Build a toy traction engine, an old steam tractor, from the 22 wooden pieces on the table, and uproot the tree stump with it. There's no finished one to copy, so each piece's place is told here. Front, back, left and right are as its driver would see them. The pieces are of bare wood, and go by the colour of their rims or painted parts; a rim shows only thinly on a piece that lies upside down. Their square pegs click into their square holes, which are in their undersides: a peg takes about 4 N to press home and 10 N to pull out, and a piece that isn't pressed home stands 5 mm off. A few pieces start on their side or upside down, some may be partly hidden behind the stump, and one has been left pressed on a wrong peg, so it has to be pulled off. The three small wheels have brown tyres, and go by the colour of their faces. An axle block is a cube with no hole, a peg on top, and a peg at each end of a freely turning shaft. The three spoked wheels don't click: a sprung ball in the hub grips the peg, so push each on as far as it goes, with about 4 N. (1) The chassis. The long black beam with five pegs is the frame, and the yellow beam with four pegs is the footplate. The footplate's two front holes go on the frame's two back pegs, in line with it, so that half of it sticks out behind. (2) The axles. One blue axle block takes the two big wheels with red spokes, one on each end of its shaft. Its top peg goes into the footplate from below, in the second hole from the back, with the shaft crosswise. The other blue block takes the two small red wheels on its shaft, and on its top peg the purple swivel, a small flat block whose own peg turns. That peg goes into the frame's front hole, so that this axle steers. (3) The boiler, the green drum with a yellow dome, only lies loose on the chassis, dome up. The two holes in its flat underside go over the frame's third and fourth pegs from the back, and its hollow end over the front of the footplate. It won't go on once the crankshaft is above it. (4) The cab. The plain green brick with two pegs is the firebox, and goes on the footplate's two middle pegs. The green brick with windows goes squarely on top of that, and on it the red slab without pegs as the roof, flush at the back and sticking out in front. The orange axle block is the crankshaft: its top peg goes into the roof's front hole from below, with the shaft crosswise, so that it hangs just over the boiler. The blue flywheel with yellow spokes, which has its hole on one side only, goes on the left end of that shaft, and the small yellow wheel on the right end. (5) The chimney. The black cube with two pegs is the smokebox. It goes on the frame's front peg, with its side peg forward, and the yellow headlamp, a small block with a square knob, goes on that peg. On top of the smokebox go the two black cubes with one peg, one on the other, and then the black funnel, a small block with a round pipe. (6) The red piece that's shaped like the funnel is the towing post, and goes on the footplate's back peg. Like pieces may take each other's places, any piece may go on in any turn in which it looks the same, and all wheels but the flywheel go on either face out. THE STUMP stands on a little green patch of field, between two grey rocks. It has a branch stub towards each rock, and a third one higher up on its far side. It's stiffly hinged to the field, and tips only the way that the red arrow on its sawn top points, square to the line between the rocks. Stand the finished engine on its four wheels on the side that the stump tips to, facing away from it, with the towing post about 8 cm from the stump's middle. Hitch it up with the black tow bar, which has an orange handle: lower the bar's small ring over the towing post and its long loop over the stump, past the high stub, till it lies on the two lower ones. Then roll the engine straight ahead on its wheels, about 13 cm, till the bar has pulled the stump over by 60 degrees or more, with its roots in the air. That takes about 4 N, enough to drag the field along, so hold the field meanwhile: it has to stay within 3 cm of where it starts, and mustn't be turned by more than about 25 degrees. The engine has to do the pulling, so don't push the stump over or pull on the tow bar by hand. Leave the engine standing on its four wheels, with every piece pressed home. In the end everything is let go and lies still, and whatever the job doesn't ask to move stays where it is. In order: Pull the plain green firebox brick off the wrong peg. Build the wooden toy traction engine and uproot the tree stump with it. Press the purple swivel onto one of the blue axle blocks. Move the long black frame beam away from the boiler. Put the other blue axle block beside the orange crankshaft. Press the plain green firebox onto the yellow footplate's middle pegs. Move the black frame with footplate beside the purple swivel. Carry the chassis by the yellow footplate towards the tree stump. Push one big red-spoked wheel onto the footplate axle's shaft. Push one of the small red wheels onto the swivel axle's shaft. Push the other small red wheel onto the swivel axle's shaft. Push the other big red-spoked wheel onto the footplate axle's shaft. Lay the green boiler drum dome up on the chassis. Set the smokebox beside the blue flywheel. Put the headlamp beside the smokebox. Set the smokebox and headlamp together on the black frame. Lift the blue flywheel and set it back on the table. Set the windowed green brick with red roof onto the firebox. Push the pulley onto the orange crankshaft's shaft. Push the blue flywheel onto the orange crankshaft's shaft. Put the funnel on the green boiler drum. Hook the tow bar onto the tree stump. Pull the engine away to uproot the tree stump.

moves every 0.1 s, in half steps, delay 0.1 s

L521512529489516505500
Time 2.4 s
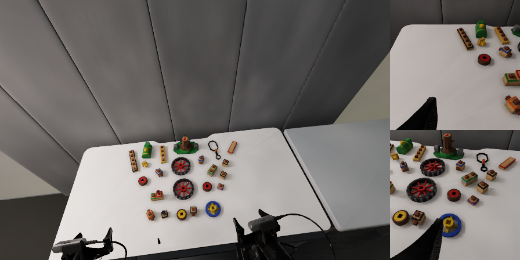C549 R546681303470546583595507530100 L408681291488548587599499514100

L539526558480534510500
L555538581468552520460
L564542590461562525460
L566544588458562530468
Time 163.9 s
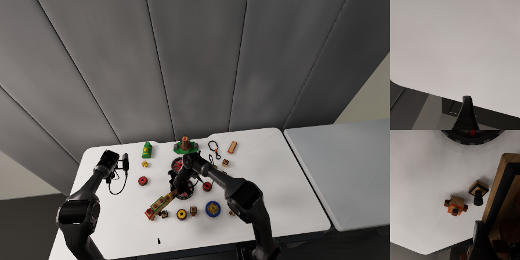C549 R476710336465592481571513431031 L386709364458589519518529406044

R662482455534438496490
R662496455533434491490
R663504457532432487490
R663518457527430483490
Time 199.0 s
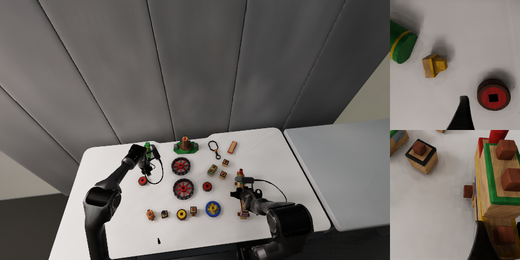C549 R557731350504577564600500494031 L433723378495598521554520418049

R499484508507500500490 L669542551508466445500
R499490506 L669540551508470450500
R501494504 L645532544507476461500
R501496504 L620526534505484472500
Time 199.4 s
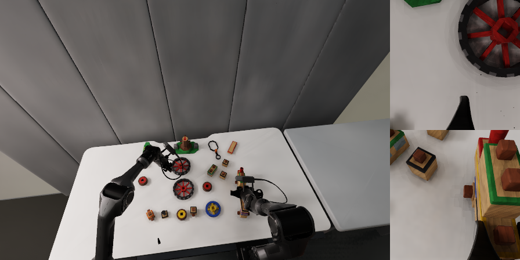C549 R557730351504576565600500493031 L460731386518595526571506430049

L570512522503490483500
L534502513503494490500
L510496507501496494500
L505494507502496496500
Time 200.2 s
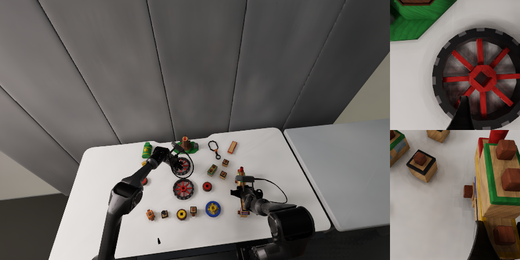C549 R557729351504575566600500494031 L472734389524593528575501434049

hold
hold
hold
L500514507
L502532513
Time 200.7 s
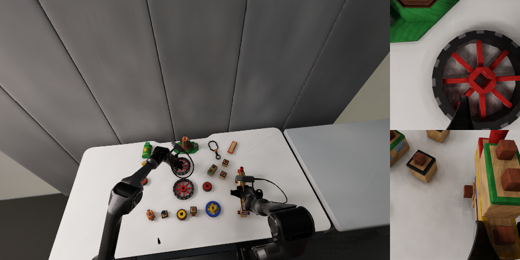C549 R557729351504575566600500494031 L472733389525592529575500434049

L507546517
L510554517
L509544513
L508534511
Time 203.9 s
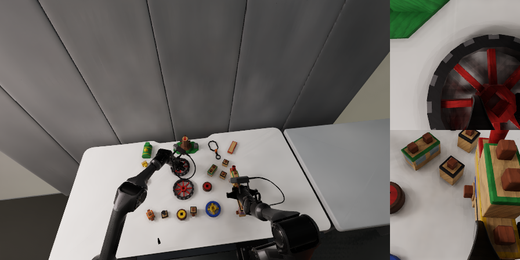C549 R548724350492570571599495516031 L473742389523594525579497439030

R421476468522418465490 L487378389471416474490
R424480469523418464490 L486386387469404470490
R424480469524420465490 L484400388466398470490
R425482470527422466490 L487412392465394468490
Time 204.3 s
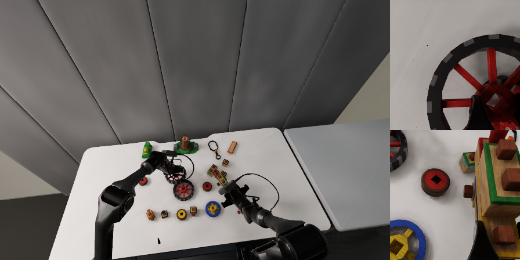C549 R535719345471564571579473556031 L469726369522596517597481483030

R426482469528424467490 L488420393465394468490
R429484470530424466490 L488426393465394468490
R429486470532422465490 L487428392465396468490
R429486472533422467490 L486430387464394467490
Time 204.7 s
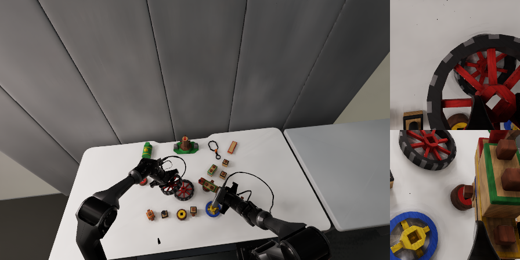C549 R523717341453561564542452577031 L465717351526596512585472545030

R427482473534422468490 L485434383462394468490
R427484473534422468490 L487440374465402471490
R429490472534422468490 L485444368467410472490
R430496471534422468490 L501468411480442480490
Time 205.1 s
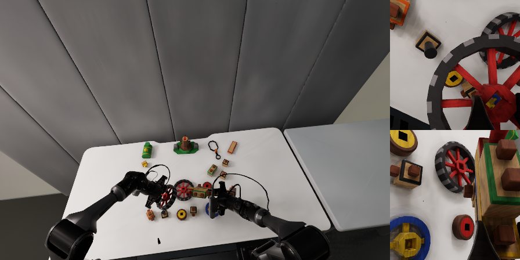C549 R512713337438559551497433574031 L461708331533594509541477588030

R432498470534424468490 L518490460493470487490
R430498471535424470490 L520496493503492493490
R429498472535426470490 L515490507507496493490
R425500470538426470490 L509488509507498495490
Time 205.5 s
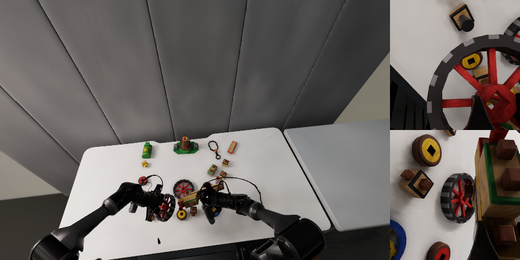C549 R500711332429562534457424548031 L462708321535593508523483596030

R422502470538428470490 L507488507507498495490
R424506473533440474490 L507488507505498494490
R429508477527452479490 L506488508507498495490
R459510490515474487490 L505488507505500497490
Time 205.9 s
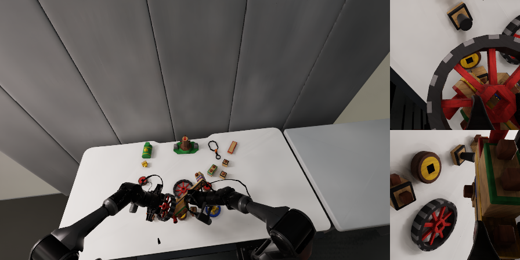C549 R486709327427566516434425509031 L463708322536593508522483596030

R484512502506492491490 L502490503
R500512507501502494490 L501492502
R503512510499506496490 L501494502
R504510512500506497490 L501496502
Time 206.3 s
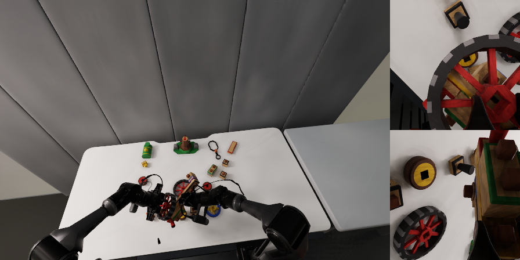C549 R482709325428568512432427498031 L463707322537592510522481596030

R504510512500506497490
R503508510500506497490
R501504509
R501502504
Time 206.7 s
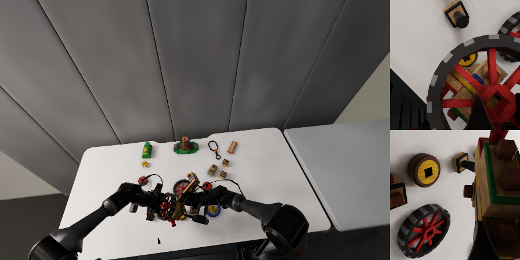C549 R483711326429569514430428500031 L463707322537592510522481596030

hold
hold
hold
hold
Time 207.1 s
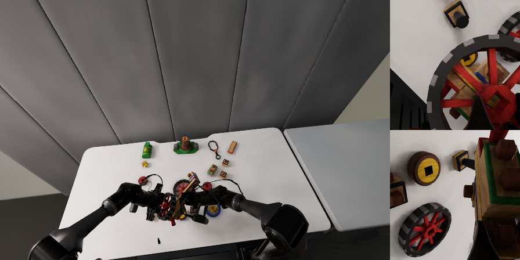C549 R483711326429569515430428501031 L463707322537592510522481596030

hold
L493516517502500499490
L486532532504500499490
L487534534
L491536521
L497530507
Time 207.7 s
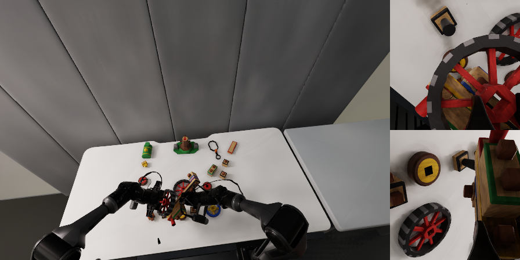C549 R483711326429569515430428500031 L462708327539591514522477595030

L502526496
L503524493
L504522492
L504522492
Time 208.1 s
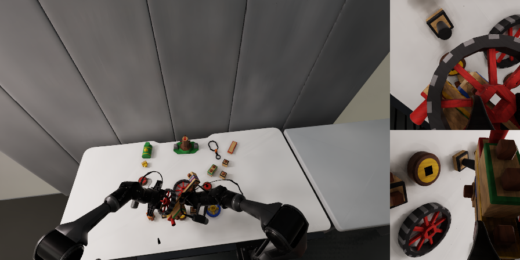C549 R483711326429569515430428500031 L462710328539591514522476595030

L503522490494500502490
L501520492494500502490
L500518490494500502490
L499518491494500502490
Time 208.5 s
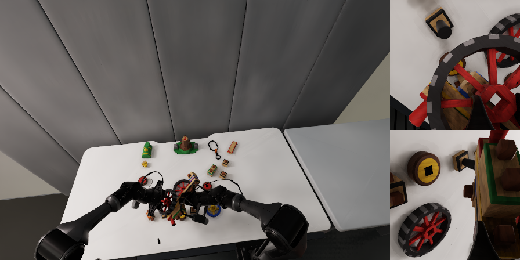C549 R483711326429569515430428500031 L463710328539591514522476595030

L499518491494500502490
L499518491494500502490
L500514493
L499508496
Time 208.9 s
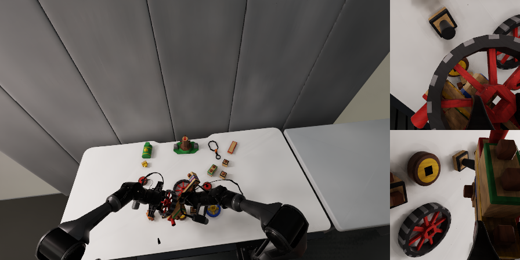C549 R483711326429569515430428500031 L463712327538592512522478595030

hold
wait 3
L494496499
L487490499
L486490498
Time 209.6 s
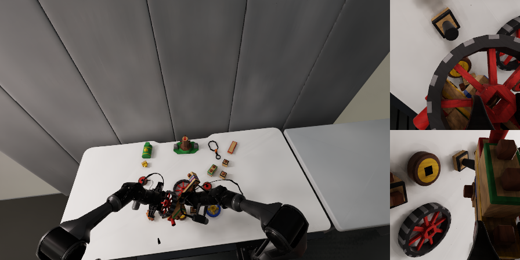C549 R483711326429569515430428500031 L463713327538592512522479595030

L486490498
L493490497
L500492497
L502496496
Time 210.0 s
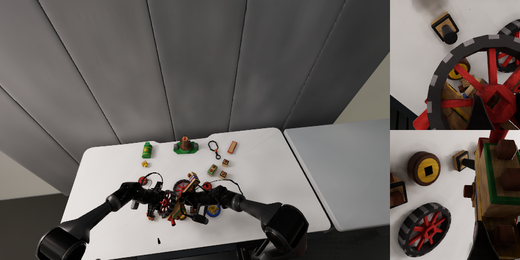C549 R483711326429569515430428500031 L461713327538592512522478595030

L502496496
L504498495
L505500497
L505500497
L504500499
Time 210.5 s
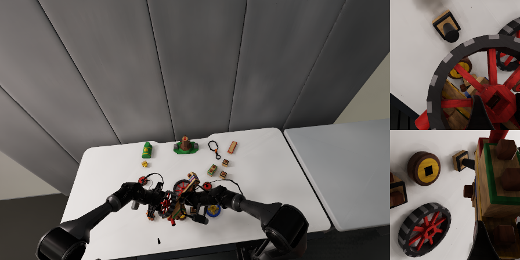C549 R483711326429569515430428500031 L462713327538592511523479595030

hold
hold
hold
hold
hold
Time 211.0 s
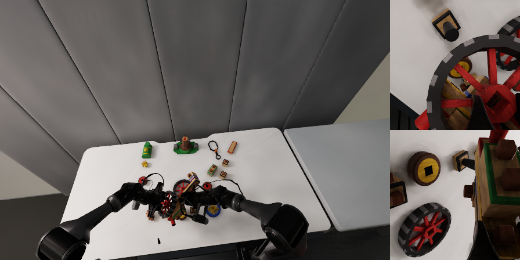C549 R483711326429569515430428500031 L462713327538592512523478595030

L500502500
L502502499
hold
L502502499
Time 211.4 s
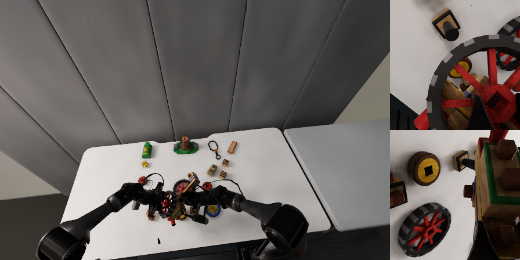C549 R483711326429569515430428500031 L463713327538592512523478595030

hold
L500502500
L500502500
L503502500
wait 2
L501502502
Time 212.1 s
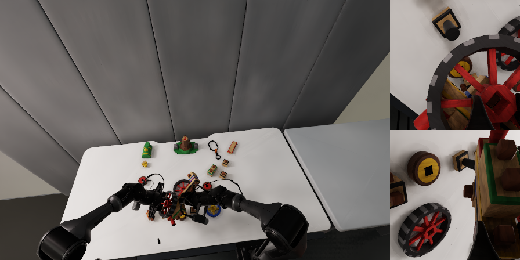C549 R483711326429569515430428500031 L463713327538592512523479595030

L503502500
hold
L503502500
L503504500
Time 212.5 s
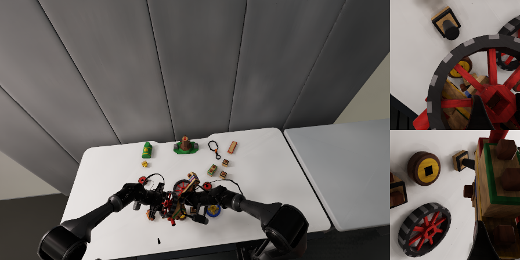C549 R483711326429569515430428500031 L463714327538592512522479595030

L502504499
hold
hold
hold
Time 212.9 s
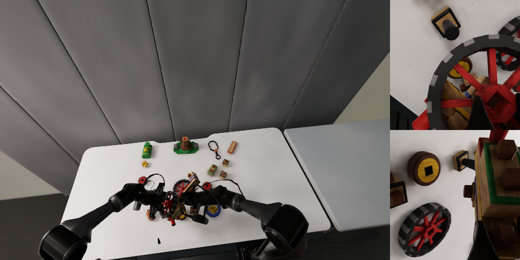C549 R483711326429569515430428500031 L464714327538592512522479595030

hold
R493490497500498503490 L505504497497502500490
R488482497499498506490 L509508496
R485476496499498508490 L513512493
R479468495498498511490 L514514492497504500490
R478468493498498511490 L513512491
R479470495498498511490 L509510491
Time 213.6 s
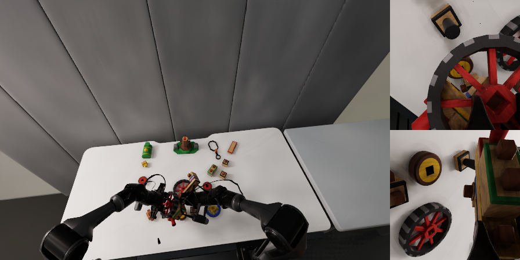C549 R483711326429569514430429500031 L465715327538592511523479595030

R480470497498498511490 L507504493
R480470497498498511490 L507504493
R480470497498498511490 L507504493
R480470497498498511490 L505504494
R482472496498498511490 L505504494
R482472496500498510490 L505504494
R482474496500498510490 L505504494
R485476496499498508490 L505504494
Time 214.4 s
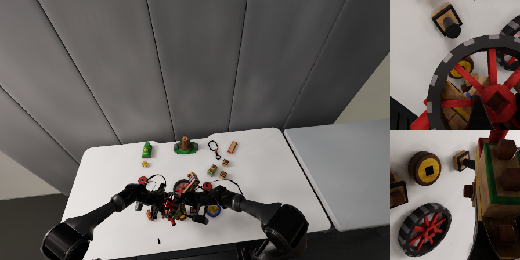C549 R483711326429569515430429500031 L465716327538592511522479595030

R485476496499498508490 L505504494
R484476494499498508490 L505504494
R485476496499498508490 L505504494
R485476496499498508490 L505504494
R485476496499498508490 L505504494
R485476496499498508490 L505504494
R485476496499498508490 L505504494
R485476496499498508490 L505504494
R485476496499498508490 L505504494
R496492498500500503490 L499500498499500498490
R506508501499500496490 L495496503500500497490
R506508501 L495496503500500497514
R504504502 L497498502500500497512
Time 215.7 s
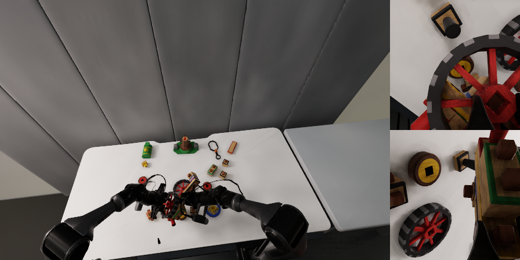C549 R483711326429569515430429500031 L465716327539591511523479595030

R504506499 L497498502499498498510
R504506499 L494498502
R506506501 L494500502
R506506501 L494500502
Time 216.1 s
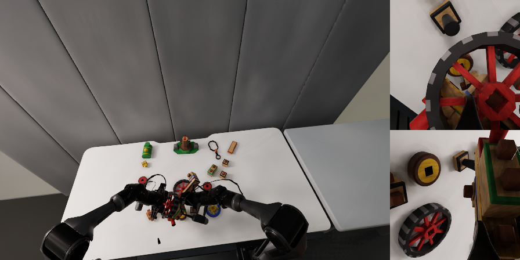C549 R483711326429569514430429500031 L465715327540591511522479595041

R504506499 L494500502
R504506499 L494500502
R504506499 L494500502
R504506499 L494500502
R503504500 L496500501
R503504500
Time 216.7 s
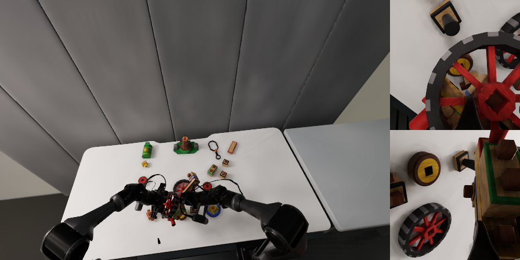C549 R483711326429569514430429500031 L465715327540591511522479595041

R503504500
R503504500
R503504500
R503504500
R503504500
R503504500
R503504500
R503504500
R503504500 L493484497
L488466497
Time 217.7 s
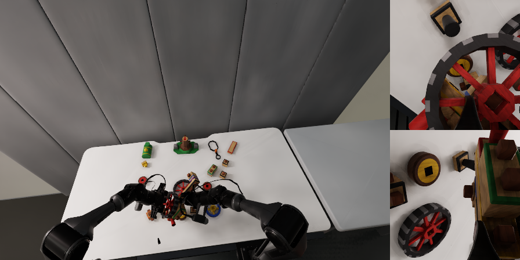C549 R483711326429569514430429500031 L465715327540591511522479595041

L479448495
R504504502 L478432496
R503504505 L461458525505510504500
R503504505 L445490554507524510500
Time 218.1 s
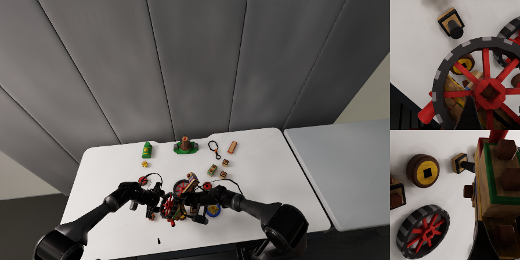C549 R482710326429569513430428500031 L460710326539592509523481595041

R503504505 L428526581513556518534
R502502503 L418550598514582527534
R502502503 L416558599515600531519
L416558596515608531500
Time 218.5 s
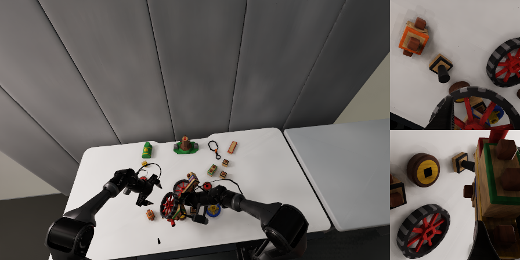C549 R482710326429569514430428500031 L448714338531595504551480584073

L417558594515612531500
L416558596515612531500
L413560602514606530500
L409560607514602530500
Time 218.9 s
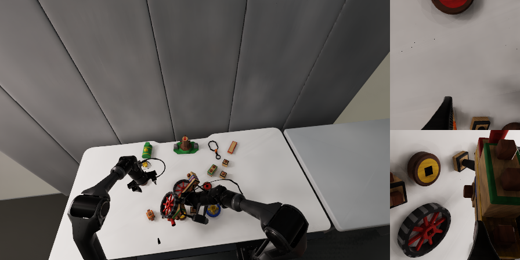C549 R483711326429569514430429500031 L435726354514599497592488537074

L421552596512576523500
L433542582509552516500
L461520552507526507500
L486504529507512503500
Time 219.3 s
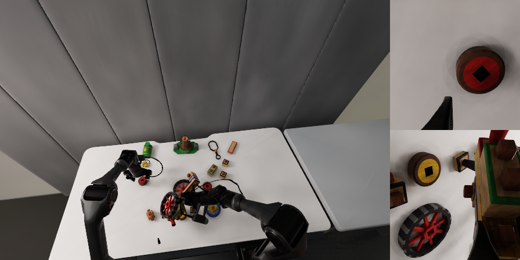C549 R483711326429569514430429500031 L422736367501600498600499497074

L500496514504506499500
L505494514
L505494514
L505494514
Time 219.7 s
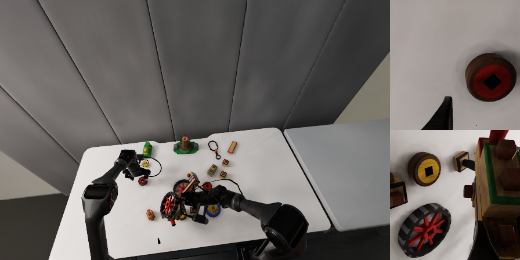C549 R483711326429569514430429500031 L420736368500600498600500494074

L505494511
L505498507
L504500502
hold
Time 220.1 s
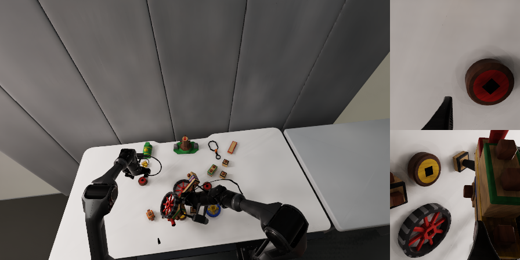C549 R483711326429569514430429500031 L420736370500600500600500493074

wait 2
L506518498
L509534499
L507550500
L505560497
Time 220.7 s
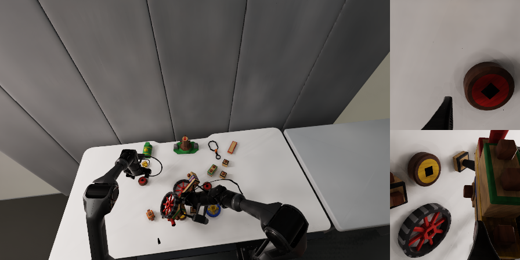C549 R483711326429569514430429500031 L421738370501600500600499492074

L502554496
L502544496
L500526497
L500514497
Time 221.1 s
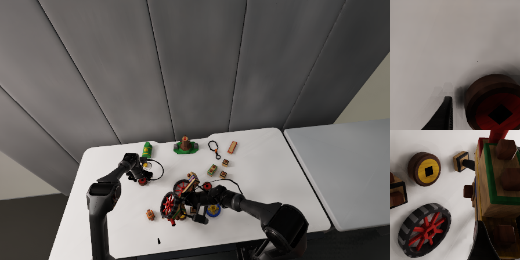C549 R483711326429569514430429500031 L421746370501600500600499492074

L499506496
L499504496
L499504496
L499504496
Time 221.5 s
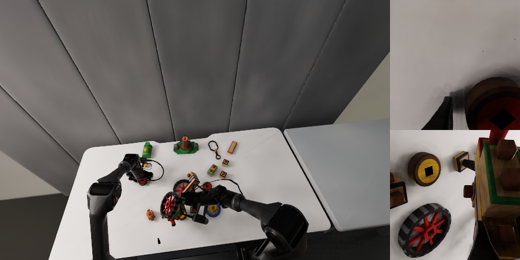C549 R483711326429569514430429500031 L422747370501600500600499492074

L500502497500498500460
L499500498500498500460
L500500497500500500460
L500500497500500500460
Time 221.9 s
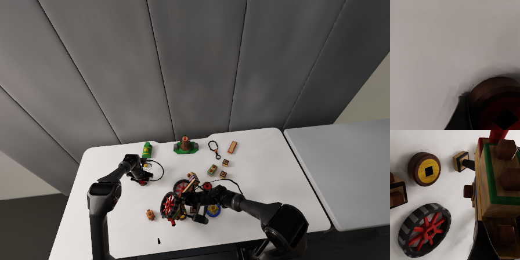C549 R483711326429569514430429500031 L421747370501600500600499492051

L500500497498500501460
L499500498498500501460
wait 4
R520510510508502494490 L502482499
R541520523513506488490 L502462499
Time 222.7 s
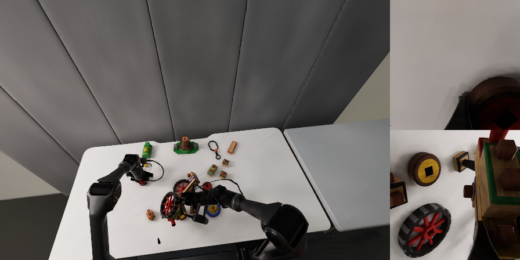C549 R483711326430570514430429500031 L422747370501600500600499493051

R550528526517506486490 L544432483502504489490
R554526528517506486490 L585404471505508479490
R536512519511504492490 L619390464510512463490
R519502509507502495490 L637388458511516450490
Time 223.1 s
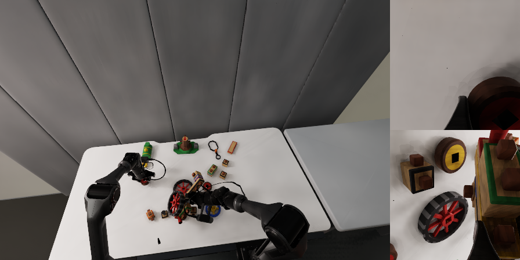C549 R490715330436574521424435496031 L429738366506600500599494491051

R507496503 L638390456513518442490
R504496499 L636390457514520436490
R504496499 L638388456515520435490
R503496500 L638386453516520432490
